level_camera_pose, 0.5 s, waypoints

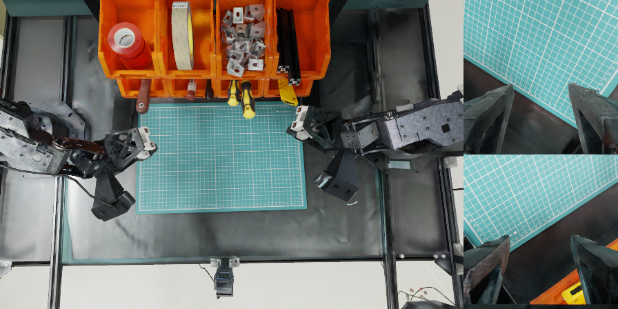R 162 610 149, -45 88 16, -83 -47 28, 49. L -176 647 118, 41 89 20, -83 45 -32, 43. Camera 798, 3 99 17, 100 -3 0
R540652287455588516417453528049 L456662279541589520417545468043

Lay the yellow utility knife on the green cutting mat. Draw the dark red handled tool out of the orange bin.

R540650292478588543403478496048 L455659286521579557404527498042
